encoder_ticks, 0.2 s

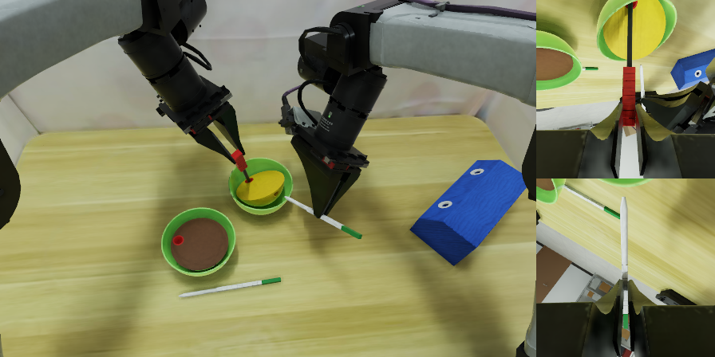R joints 28 122 102 -81 -30 5, 252 -75 118, -39 36 -85, 24 -85 -47, 5. L joints -24 121 110 -74 26 -57, 331 49 155, -10 -43 -90, 55 -78 31, 13. Camera -4 45 544, 58 -9 -81, -9 -99 5
2367,3440,3208,1122,1702,2106,5,1771,3426,3302,1209,2342,1394,13

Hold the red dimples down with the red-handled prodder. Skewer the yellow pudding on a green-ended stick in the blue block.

2368,3449,3216,1116,1702,2101,0,1771,3426,3302,1208,2343,1394,0
